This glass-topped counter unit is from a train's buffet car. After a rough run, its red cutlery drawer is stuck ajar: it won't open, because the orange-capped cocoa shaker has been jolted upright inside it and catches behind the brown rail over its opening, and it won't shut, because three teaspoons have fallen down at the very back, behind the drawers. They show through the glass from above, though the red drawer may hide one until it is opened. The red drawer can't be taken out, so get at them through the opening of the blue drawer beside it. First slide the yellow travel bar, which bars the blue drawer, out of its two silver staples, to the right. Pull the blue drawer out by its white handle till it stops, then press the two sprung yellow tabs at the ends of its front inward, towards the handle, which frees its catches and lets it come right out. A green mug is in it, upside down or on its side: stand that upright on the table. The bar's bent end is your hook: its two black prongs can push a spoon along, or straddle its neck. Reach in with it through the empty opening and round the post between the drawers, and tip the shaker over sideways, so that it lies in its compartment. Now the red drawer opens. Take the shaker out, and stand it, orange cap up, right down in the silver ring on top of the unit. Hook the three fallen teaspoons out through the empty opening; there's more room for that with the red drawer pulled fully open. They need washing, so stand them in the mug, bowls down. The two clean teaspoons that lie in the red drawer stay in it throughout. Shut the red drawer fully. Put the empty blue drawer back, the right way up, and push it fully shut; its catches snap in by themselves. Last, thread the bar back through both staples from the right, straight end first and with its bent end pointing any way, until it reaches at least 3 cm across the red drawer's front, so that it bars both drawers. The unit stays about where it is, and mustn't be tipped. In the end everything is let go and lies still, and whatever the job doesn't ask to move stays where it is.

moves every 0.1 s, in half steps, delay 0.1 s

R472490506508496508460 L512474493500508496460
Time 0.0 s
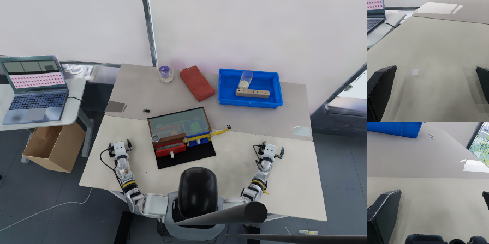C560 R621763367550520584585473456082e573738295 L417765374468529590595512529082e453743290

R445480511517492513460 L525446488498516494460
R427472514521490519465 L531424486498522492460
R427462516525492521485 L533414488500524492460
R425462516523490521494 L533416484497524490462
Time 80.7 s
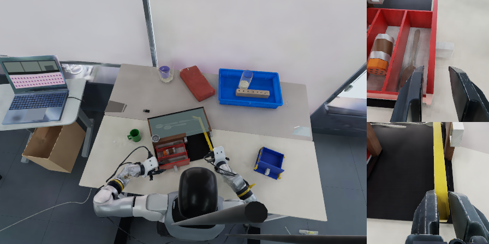C560 R539759357474548584595500530012e576739283 L483754334581552526530500405024e431705286

R502518500 L521434545501504490500
R502516500 L516454535500502492500
R500516500 L520478541498502492500
R500518498 L529490556499506490500
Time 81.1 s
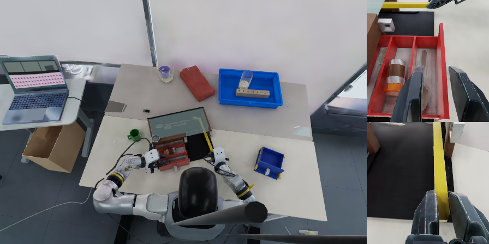C560 R539761357474548584596500530012e576739283 L487744340585547523526501403024e432705290

R500518498 L530494564501506490500
R502518496 L508516534494502498500
R502518492498502500490 L495516512494498502500
R501516484 L494508504
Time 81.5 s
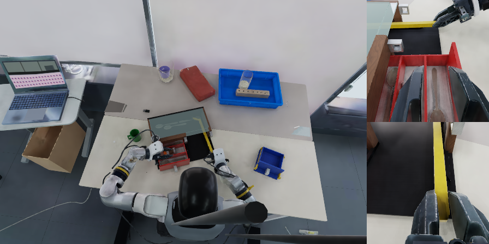C560 R539763356474548584596500529012e576739281 L492743347588542520521501402024e433712295

R501510478 L498502506
R502508470 L498502506
R504506468 L498500506
R504506466496498498490 L498500506
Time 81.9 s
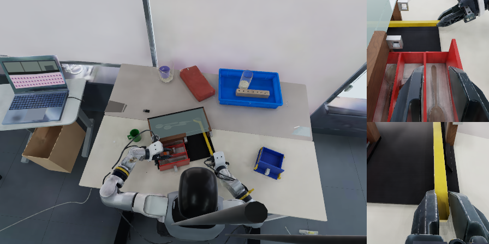C560 R540764352474547584596501529012e576739277 L491744347588543520522500402024e433713296

R504504466 L498498506
R506502468 L500498504
R508502467498498498490
R510502469498496498490
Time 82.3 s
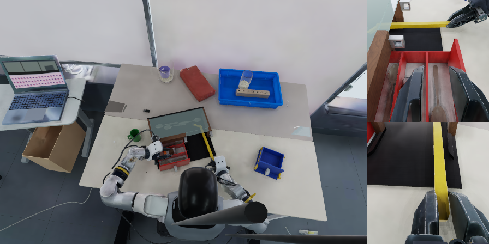C560 R541765346474549583596501529012e578737272 L491744348588543520523500403024e433713296

R510502469
R512504469498496498490
R512504469498494498490
R514502469
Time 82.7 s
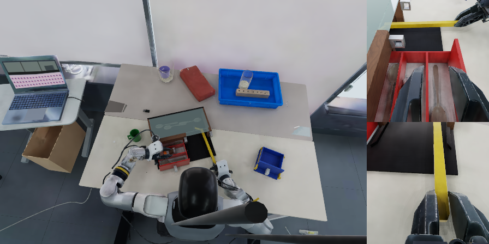C560 R542765342473549583595501531012e580734268 L491744348588543520523500403024e433713296

R514502469
R514504469498496500490
R516504471
R516504471498494498490
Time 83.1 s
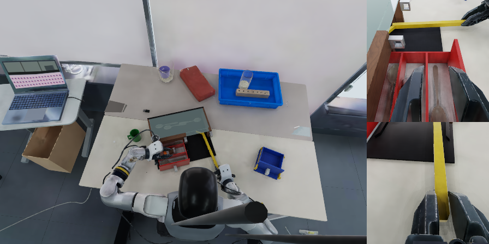C560 R545765336470549582594501533012e582729263 L491744348588543520522500403024e433713296

R518502473
R518502471498494498490
R518504471
R518504471
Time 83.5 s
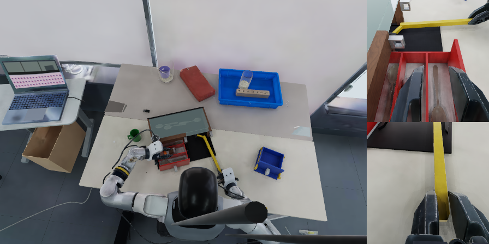C560 R548765332469550581593501536012e583725259 L491744348588543520522500403024e433713296

R518504471498498498490
R516504469
R516506467496500498490
R516506465
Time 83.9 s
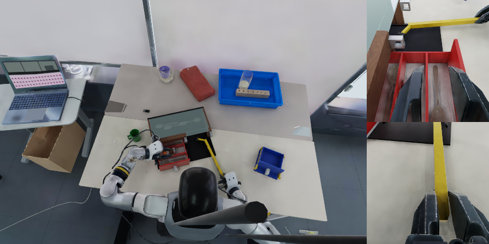C560 R550764326467550580593501537012e584720255 L491744348588543520522500403024e433713296

R518506465
R520508467
R524508471
R531508474496494498490
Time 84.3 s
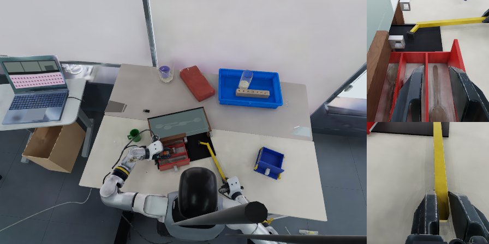C560 R553764321468550580593501537012e583716251 L491743348588543520522500403024e433713296

R537508478496490498490
R543508481494488498490
R549508485494488498490
R551508489494486498490
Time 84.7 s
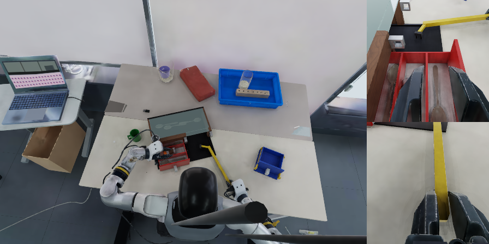C560 R558764319461551577589500545012e585712251 L491743348588543520522500403024e433713296

R556510493492486498490
R558510495492488498490
R560510498492488496490
R560510498492490496490
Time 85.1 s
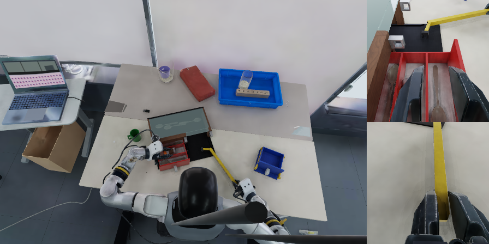C560 R565764319453551572584500554012e587711254 L491743348588543520522500403024e433713296

R562512498492490496490
R562512496490494497490
R564512494490496495490
R564510496490498495490
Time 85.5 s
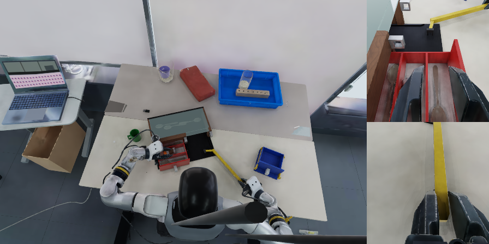C560 R572764320447552567578500562012e588712257 L491743348588543520522500403024e433713296

R564510498492498496490
R564510502492500496490
R562510502492500496490
R560510504492502496490
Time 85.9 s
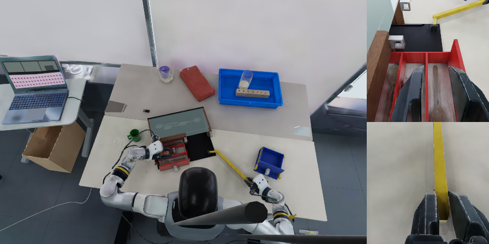C560 R579764322444554563574500567012e589714261 L491743348588543520522500403024e433713296

R562510504492502498490
R548506497498504504490
R533502490502508508490
R517490489502510506490
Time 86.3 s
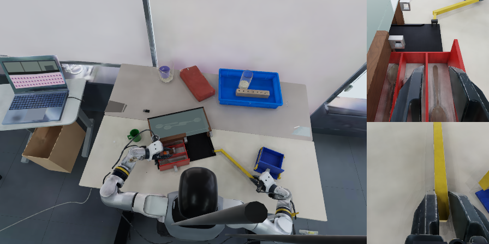C560 R586764323442554561573500569012e589717265 L491743348588543520522500403024e433713296

R512478495502512502490
R508470500502516502490
R509468510504520502490
R511474511504516500490
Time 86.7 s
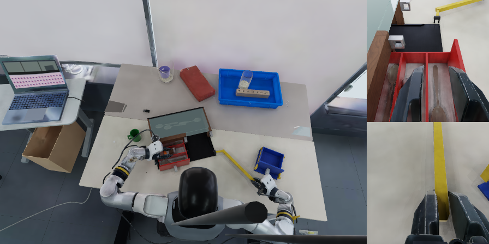C560 R586762321444553564576502565012e589715262 L491743348588543520522500403024e433713296

R513480515502520500490
R515482517502526500490
R513486513500524500490
R513486517502522500490
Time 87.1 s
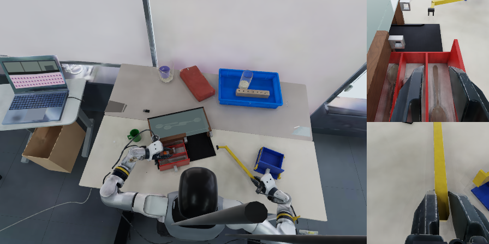C560 R586760322450552569582502558012e589711260 L491743348588543520522500403024e433713296

R515490519502524500490
R515490519500524500490
R515492513500518500490
R514494507500510500490
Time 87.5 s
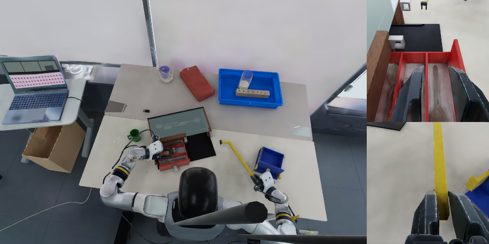C560 R586759325458552574587501549012e589709259 L491743348588543520522500403024e433713296

R514498503500508500490
R514500501498506500490
R516498501498506500490
R514498501500506500490
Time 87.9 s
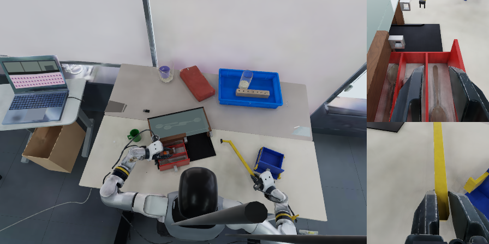C560 R586758325459552575588501547012e589709259 L491743348588543520522500403024e433713296

R514498501
R510500499
R506500500
hold
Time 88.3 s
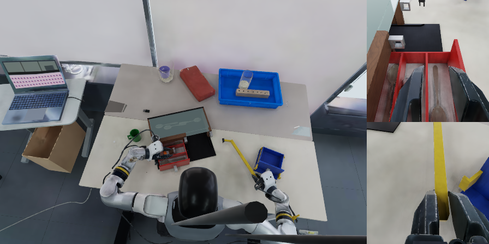C560 R587758326460552576589501546012e589709259 L491743348588543520522500403024e433713296

hold
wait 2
R494500496
R490498493498498500490
R471496484498494500490
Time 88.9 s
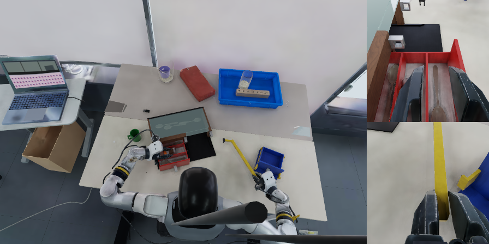C560 R588758325461552576589501545012e589708258 L491743348588543520522500403024e433713296

R459494478498492500490
R440494471498492498490
R428494468500492498490
R416494473502492498490
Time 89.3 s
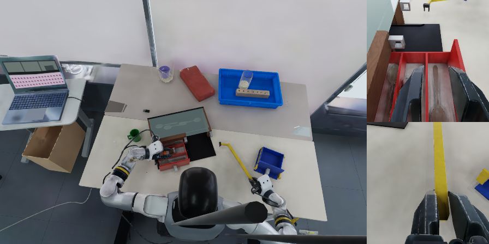C560 R581758320460554574589503546012e588705255 L491743348588543520522500403024e433713296

R413494481504492500490
R412498495502492500490
R416502505500492500490
R425506522498490500490
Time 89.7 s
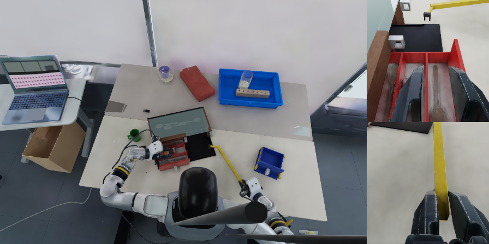C560 R568757318459553574588501548012e587703253 L491743348588543520522500403024e433713296

R434504536498490500490
R445506547498492500490
R449510551494496502490
R455512553492498502490
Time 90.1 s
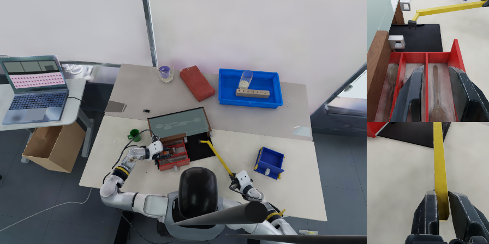C560 R558756329456551574585498552012e589708260 L491743348588543520522500403024e433713296

R457514551490498501490
R461516552492496500490
R463516556492494500490
R469518556492490500490
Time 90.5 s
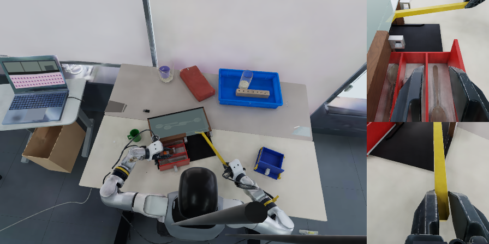C560 R552756340454551573585499553012e591715269 L491743348588543520522500403024e433713296

R475518556490488497490
R473514554492482498490
R475512552494480496490
R473512548496478496490
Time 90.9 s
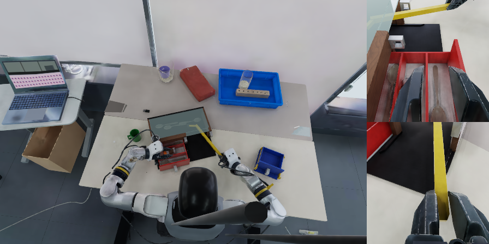C560 R547756353447552568580502560012e589723282 L491743348588543520522500403024e433713296

R473510546498476494490
R473508546498478494490
R476508541500480496490
R486506529500486496490
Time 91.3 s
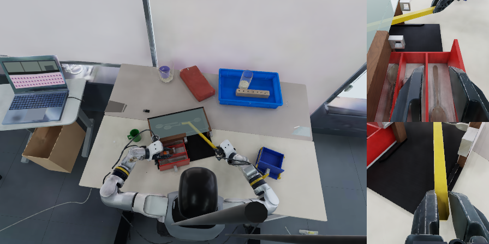C560 R542757360440552561573503569012e586725291 L491743348588543520522500403024e433713296

R487504525502488496490
R485498525504488496490
R483496525504488496490
R489496519504490496490
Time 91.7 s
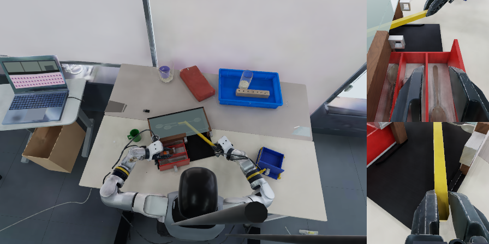C560 R540759364437553556568504573012e583726297 L491743348588543520522500403024e433713296

R489496517504490498490
R489494519506490498490
R487492521506492498490
R487492521506492496490
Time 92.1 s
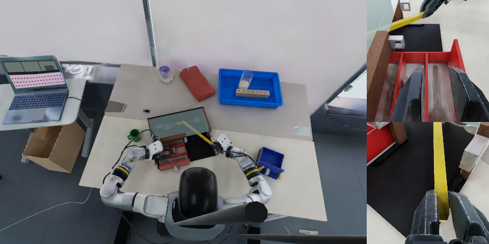C560 R539760366435554554565504576012e581727300 L491743348588543520522500403024e433713296

R487492517504492496490
R491492513504494498490
R494490508506494498490
R492488506506496498490
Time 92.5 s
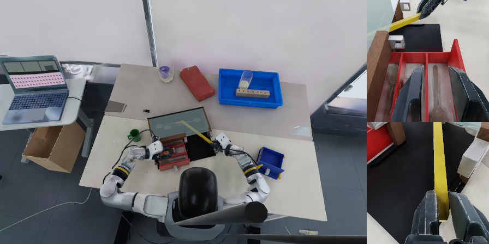C560 R538761368434554552564504577012e580727302 L491743348588543520522500403024e433713296

R492488506506496498490
R492488506506496498490
R492490504504496498490
R494492502
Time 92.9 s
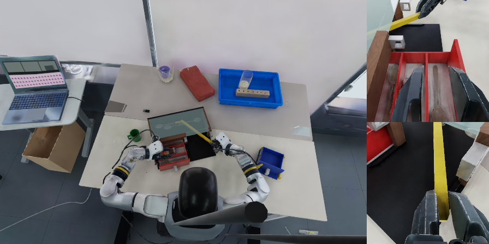C560 R538760369434554552563502577012e580727302 L491743348588543520522500403024e433713296

R496494500
R500498500
hold
hold
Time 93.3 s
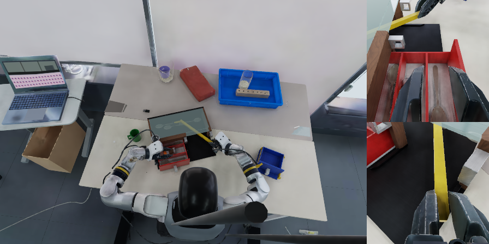C560 R537759369433553552562501578012e580727302 L491743348588543520522500403024e433713296

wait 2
R500502500
R500504500
R498510498498502498490
R496516494498504498490
R493522490498506498490
R489524489498506500490
R491522484500506500490
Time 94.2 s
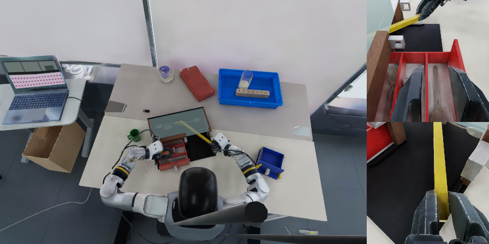C560 R537762368436555553564501576012e580728301 L491743348588543520522500403024e433713296

R495520482500508500490
R501514476500510500490
R508510473500512500490
R516508467498514500490
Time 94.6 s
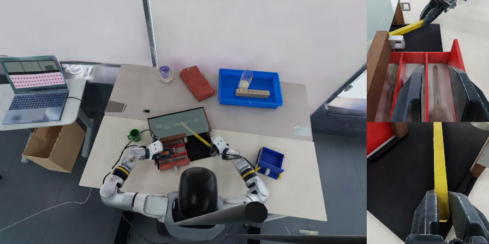C560 R536764365438554557568500574012e580729298 L491743348588543520522500403024e433713296

R522506465496516500490
R522504463496518498490
R520504463496518498490
R518504463496520500490
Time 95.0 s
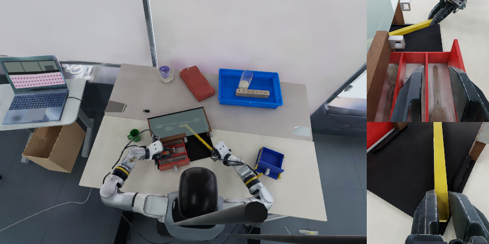C560 R540764359444555562575500567012e583729291 L491743348588543520522500403024e433713296

R518504463496520500490
R514504463496522500490
R512504463496524498490
R510504461496524498490
